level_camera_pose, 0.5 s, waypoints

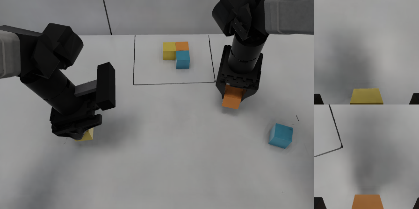R 172 495 363, 11 97 23, 95 -4 -30, 37. L -195 490 275, 28 96 2, 10 -1 -99, 37. Camera 571, -2 82 57, 100 3 0
R543624341511597523595496470037 L451623319528596502510499401037

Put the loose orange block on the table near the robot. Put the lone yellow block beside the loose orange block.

R521624333502596528600499495000 L457621320529596498497499400000
